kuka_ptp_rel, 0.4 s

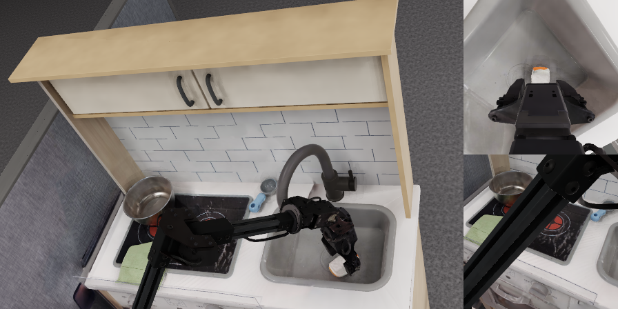R joints -42 45 -9 2 53 -1, 310 -275 38, 1 -1 -100, -67 -74 0, 48. Camera -188 -513 957, 57 42 -70, 28 -91 -31

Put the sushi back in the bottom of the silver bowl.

PTP_REL {A1 0.05, A2 0.69, A3 -0.05, A4 -0.09, A5 -0.50, A6 -0.78}
GRIP(28.4)
